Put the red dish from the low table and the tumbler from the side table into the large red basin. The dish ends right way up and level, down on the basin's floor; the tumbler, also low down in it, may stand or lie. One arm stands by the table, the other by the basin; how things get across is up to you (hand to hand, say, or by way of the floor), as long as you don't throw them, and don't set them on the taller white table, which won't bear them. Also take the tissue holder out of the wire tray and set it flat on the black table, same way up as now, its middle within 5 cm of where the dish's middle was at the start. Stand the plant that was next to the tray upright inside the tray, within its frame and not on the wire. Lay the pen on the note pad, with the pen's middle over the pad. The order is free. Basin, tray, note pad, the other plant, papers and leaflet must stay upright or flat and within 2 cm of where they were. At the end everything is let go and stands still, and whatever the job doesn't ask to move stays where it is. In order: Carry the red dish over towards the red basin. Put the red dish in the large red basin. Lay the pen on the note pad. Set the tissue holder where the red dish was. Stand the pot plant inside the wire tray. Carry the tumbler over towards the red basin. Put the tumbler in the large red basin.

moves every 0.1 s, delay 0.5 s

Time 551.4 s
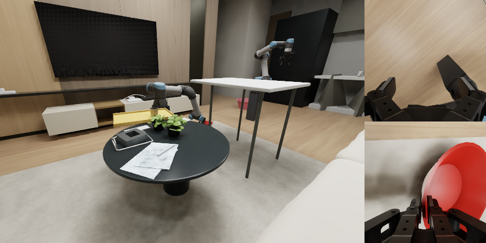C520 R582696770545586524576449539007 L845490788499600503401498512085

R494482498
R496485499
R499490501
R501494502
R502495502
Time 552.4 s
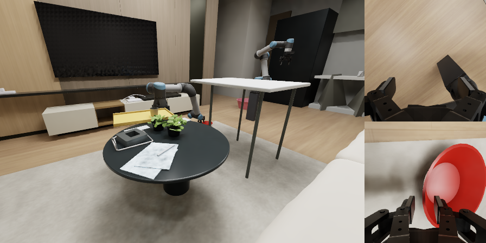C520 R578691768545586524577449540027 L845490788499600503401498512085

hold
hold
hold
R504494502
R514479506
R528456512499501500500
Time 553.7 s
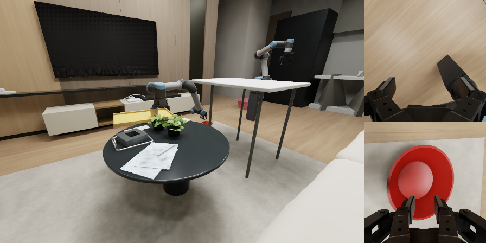C520 R589673773545586523577449539027 L845490788499600503401498512085

R523380487499503500500
R520394488
R512396483499502500500
R506386476498502500500
R504400478
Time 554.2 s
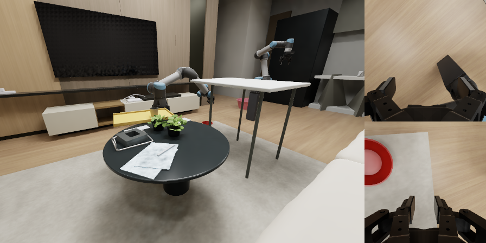C520 R611619777546587518579451538027 L845490788499600503401498512085

R498408476499502500500
R491406471499502501500
R485382462499503500500
R483404466
R485429473499501500500
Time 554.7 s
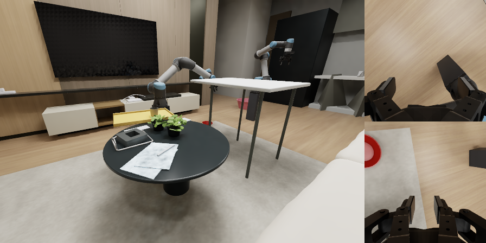C520 R617572770546587515580452536027 L845490788499600503401498512085

R490458482
R496483491
R500496497
hold
hold
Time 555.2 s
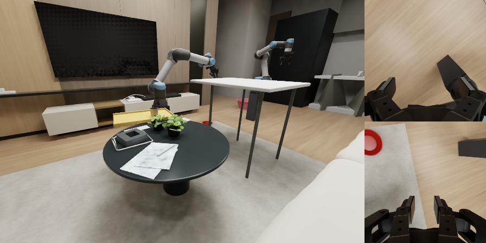C520 R611524756547588512581452534027 L845490788499600503401498512085

R501501498
R501501499
hold
L499501496
L497502484
L492505466498499500500
L486509446497499500500
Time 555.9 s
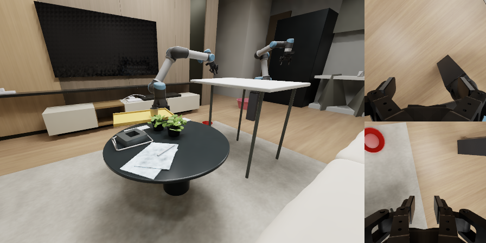C520 R609516753546588511581453534027 L845490788499600503401498512085

L478514429496499500500
L468520415496499501500
L455526403496498501500
L440534394495498502500
L424542389495498502500
L406552389494498503500
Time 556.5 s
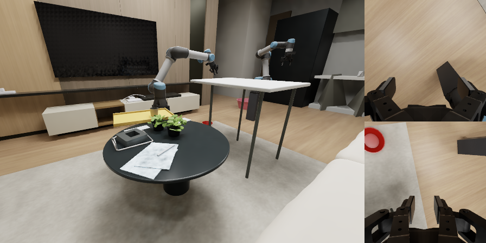C520 R609516753546588511581453534027 L841493774499600500401499511085

L435536430496498502500
L423543434496498504500
L400556431496498505500
L411551441497499504500
L403557451497498504500
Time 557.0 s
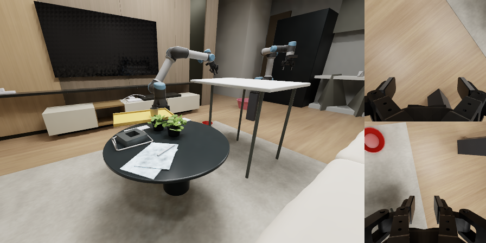C520 R609516753546588511581453534027 L820505733497600494400498509085

L380572455497498506500
L394564463498498505500
L390569479499499506500
L372583490498499507500
L387575493499499506500
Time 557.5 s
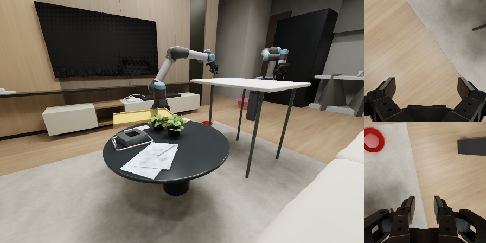C520 R609516753546588511581453534027 L779529698492599487400492506085

L389577509499499506500
L377590525500499508500
L392580524500499507500
L402580538502499507500
L396591555502499508500
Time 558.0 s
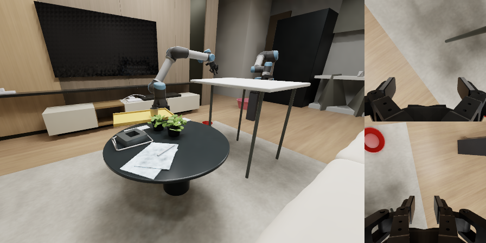C520 R609516753546588511581453534027 L723564685482597483402483504085

L410581550502500507500
L422578558502500506500
L423586572503500507500
L434575565503499506500
L447570568504499506500
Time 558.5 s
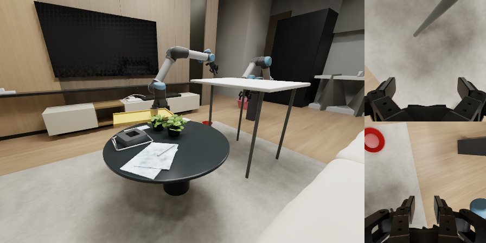C520 R609516753546588511581453534027 L683593692474595482404474502085

L451575578505500506500
L458566568504500505500
L470558565504500505500
L475559569504500505500
L474575589505501506500
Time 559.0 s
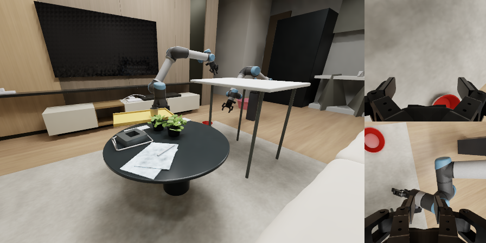C520 R609516753546588511581453534027 L641636724462592486407462500085

L484563576505501504500
L491550562504500503500
L496536546504500502500
L499522528
L500510512
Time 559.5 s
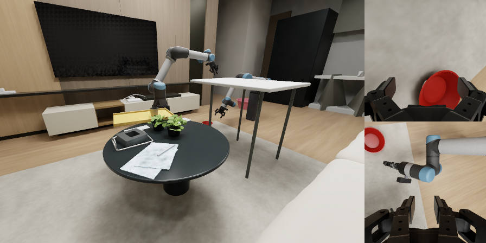C520 R609516753546588511581453534027 L624666757454589492411454497085

L500504504
hold
hold
hold
hold
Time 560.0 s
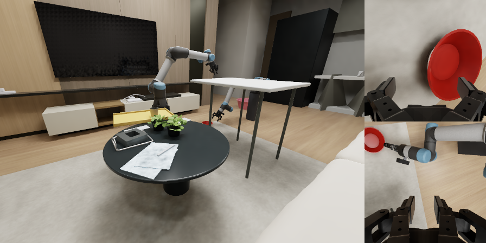C520 R609516753546588511581453534027 L620684779451587497413451495085

hold
L493508499
L479526498
L469542499
L473539500
L487521501
L497506500
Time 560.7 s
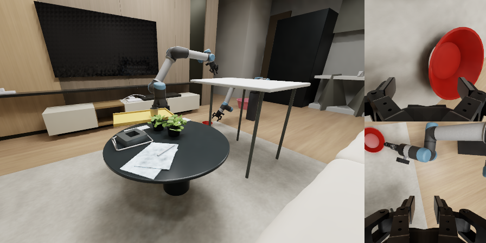C520 R609516753546588511581453534027 L620685780451587497413451495085

hold
hold
hold
L501500500500500500460
L501500500500500501460
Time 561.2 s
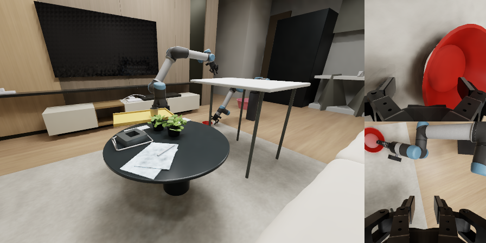C520 R609516753546588511581453534027 L611698780451587497413450495085

L500500500500500501460
L500500500500500500460
L500500500500500500460
L500500499500500500460
L499498499500500501474
L500499500500500500489
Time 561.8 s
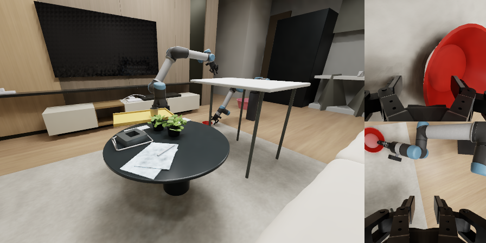C520 R609516753546588511581453534027 L611698780450587497413450495067

L500500500500500500492
L500500500500500499492
L500500500500500500492
hold
hold
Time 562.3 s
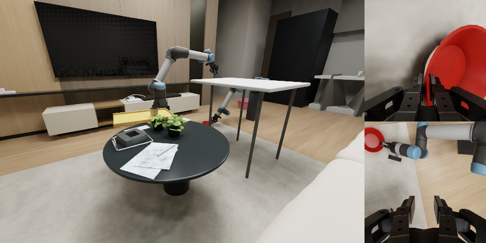C520 R609516753546588511581453534027 L611698780450587497414450495008

hold
hold
L500494500
L500488500
L500483500
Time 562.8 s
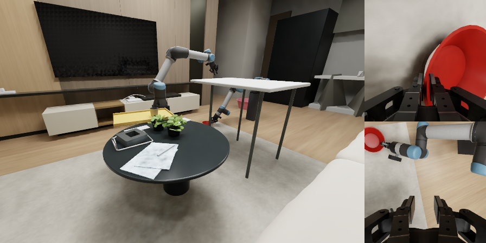C520 R609516753546588511581453534027 L611698780450587497414450495008

L498481499
L497486499
L496490499
L496495499
L496495499
L496495499
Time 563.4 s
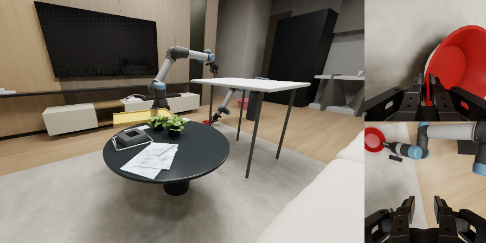C520 R609516753546588511581453534027 L612695780451587497413451495008

L497496499
L498497499
L498497500
L498498500
hold
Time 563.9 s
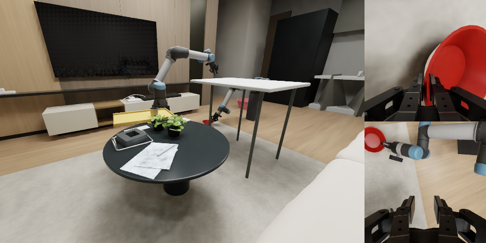C520 R609516753546588511581453534027 L611693780451587497413451495008

hold
hold
hold
L504499494500499499492
L514495477500494499492
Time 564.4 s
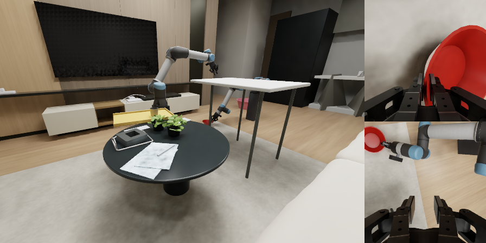C520 R609516753546588511581453534027 L611692780450587497414450495008

L530489451501488499492
L549483425502481499492
L570477405502475498492
L593472391502469497492
L616466384502465497492
L580476425502476499492
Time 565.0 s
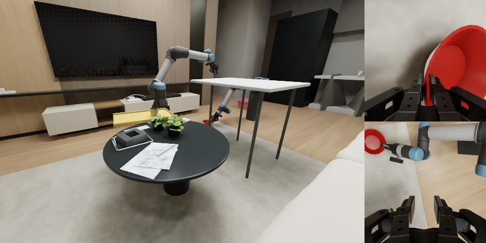C520 R609516753546588511581453534027 L614691775451587495413451491008

L595473427502474499492
L627468423502467499493
L613472433502472499493
L624469445502470499493
L652464452502464499493
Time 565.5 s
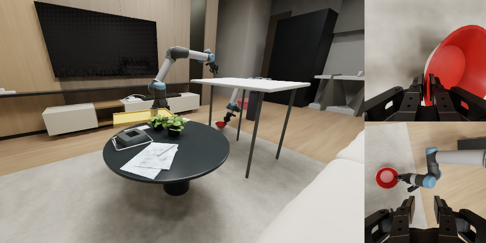C520 R609516753546588511581453534027 L652680731460589479424455454008

L636468460502468499493
L639467477501468499493
L663462493501463499493
L643466497501468499493
L638466515501468500493
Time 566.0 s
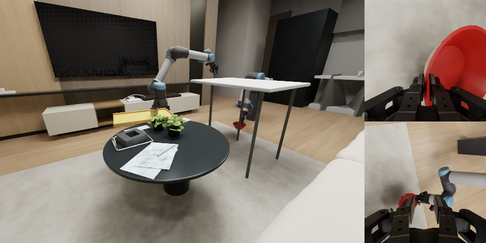C520 R609516753546588511581453534027 L702667703474591467451458424008

L652463536501463500493
L633467534501468500493
L620468548500469499493
L624466568500466499493
L609470561500470499493
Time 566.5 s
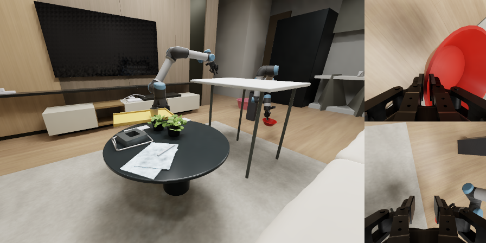C520 R609516753546588511581453534027 L770651695496592460497460408008

L592472568500472499493
L589471582500470499493
L577475573500474499493
L560478571499477499493
L554478577500477499493
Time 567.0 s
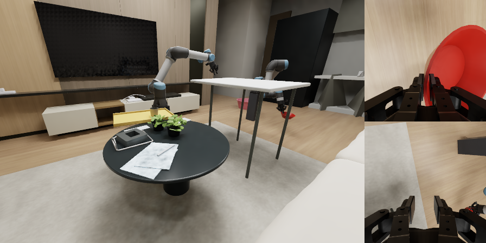C520 R609516753546588511581453534027 L832635718517592465545461420008

L563472600500471499493
L544478582500477499493
L528484562499482499493
L515491538499489499493
L507496517500495500493
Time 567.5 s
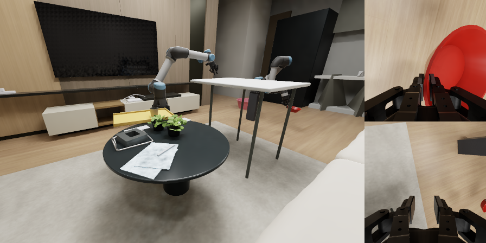C520 R609516753546588511581453534027 L865624750531592474572460443008

L502499504
hold
hold
hold
hold
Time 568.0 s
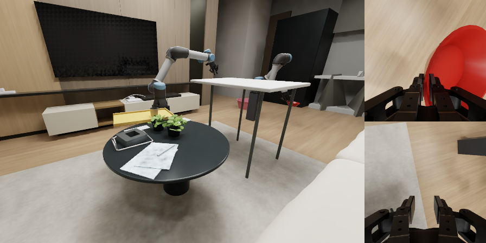C520 R609516753546588511581453534027 L881616780538591484585458467008

L503500501
L510500504500497500492
L521500508500493500492
L533500513500489499492
L545498518500486499492
L555497526500483499492
L564495535500479499492
L572493547500476499492
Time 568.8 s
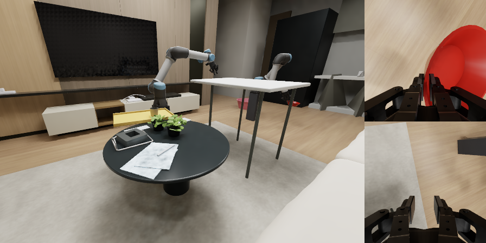C520 R609516753546588511581453534027 L884616781539591486586459469008

L578490559500474499492
L582486573500472499492
L583482588500471499492
L580477604500469498492
L574473621501468498492
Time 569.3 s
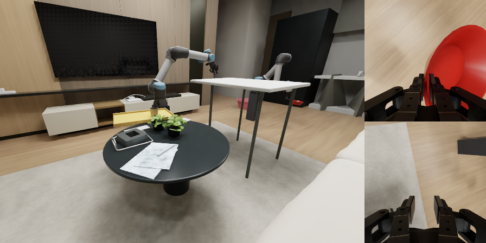C520 R609516753546588511581453534027 L907615793542591496590458492008

L565468636501466498492
L538478591500478499492
L529475599500478499492
L523469621501475499492
L520472608501478499493
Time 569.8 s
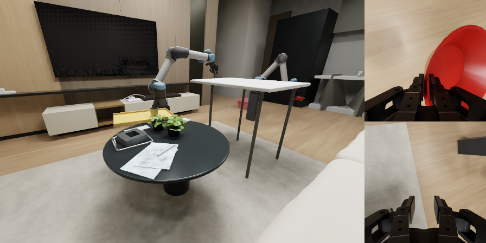C520 R609516753546588511581453534027 L943607831541590516584456533008

L506471611501478499493
L494464630501475499493
L493468615501478499493
L480467613501478500493
L465461626501476500493
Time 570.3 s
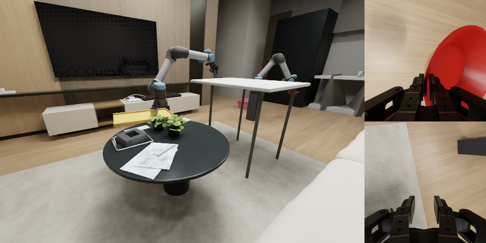C520 R609516753546588511581453534027 L961596879533589531565454561008

L468465611501479499493
L457465604501480499493
L441461611501478499493
L448465598501480499493
L441466586501482499493
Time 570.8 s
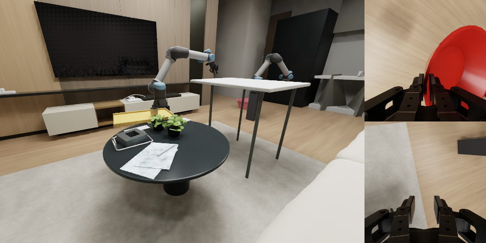C520 R609516753546588511581453534027 L957581935519588543537453580008

L429462589501480500493
L437467577501483500493
L436470565501485500493
L429469563501484500493
L406460577501480500493
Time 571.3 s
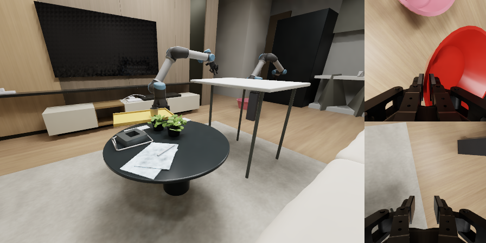C520 R609516753546588511581453534027 L936564984505587549508451587008

L417465560501483500493
L431471545501487500493
L448478531501490500493
L468487518500494500493
L486493508
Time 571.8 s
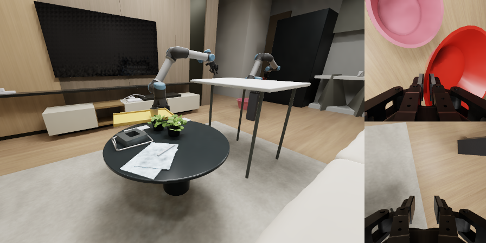C520 R609516753546588511581453534027 L903549999491587549484450585008

L497497502
hold
hold
hold
L501511505
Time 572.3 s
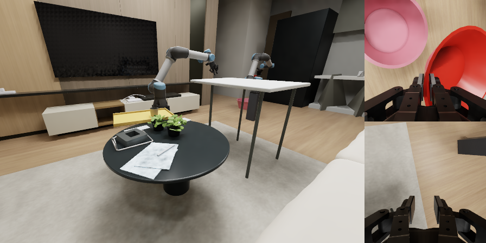C520 R609516753546588511581453534027 L878539999482586547470449581008

L503542516500499500493
L504587529500498500493
L500630536500497500493
L490660534500496500493
L489610519
L481615511
L473626503499498500493
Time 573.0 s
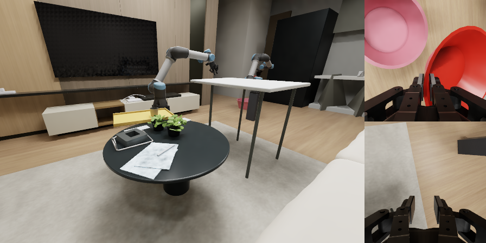C520 R609516753546588511581453534027 L878543999482586548469449580008

L475612501
L474595494499497501493
L474583491
L473583489
L486538493
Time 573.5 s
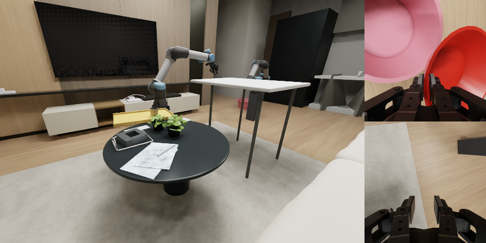C520 R609516753546588511581453534027 L875594999481586547465449579008

L495512497
L498505498
L498505498
L498503499
L499502499
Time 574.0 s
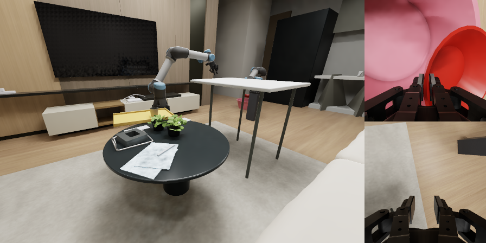C520 R609516753546588511581453534027 L863644999479586546463449578008

hold
hold
hold
hold
L500511502
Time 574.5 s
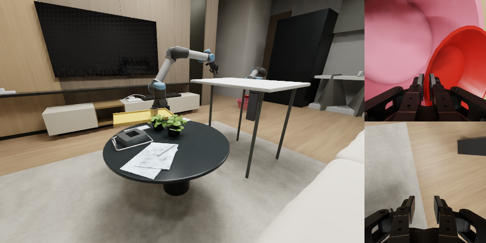C520 R609516753546588511581453534027 L862645999479586546463449578008

L498541505
L493578506
L486607502
L480615496
L478603490
L483570491
L492532495
L498507500
